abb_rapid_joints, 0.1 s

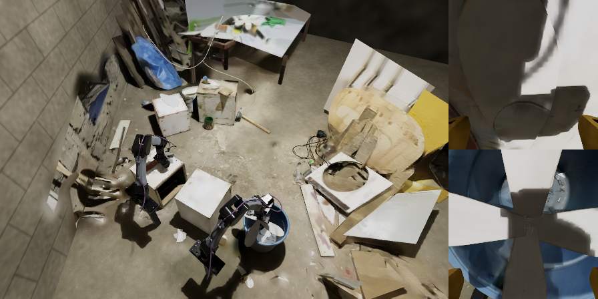R joints -13 122 76 -36 0 -26, 399 -373 360, 15 -3 -99, 21 -98 6, 92. L joints 30 125 76 -49 -2 33, 293 459 338, -14 -3 -99, -5 -100 4, 78. Camera -231 -598 1770, 51 41 -76, 63 -77 0
T_ROB_R: MoveAbsJ [-13.1,122.1,76.5,-36.0,-0.1,-25.6], vmax, fine, tool0;
T_ROB_R: g_MoveTo 92.4;
T_ROB_L: MoveAbsJ [30.2,124.8,75.6,-48.6,-2.5,33.3], vmax, fine, tool0;
T_ROB_L: g_MoveTo 77.8;

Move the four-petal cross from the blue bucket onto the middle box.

T_ROB_R: g_MoveTo 93.0;
T_ROB_L: MoveAbsJ [30.7,118.9,78.7,-62.7,-3.5,33.2], vmax, fine, tool0;
T_ROB_L: g_MoveTo 78.5;
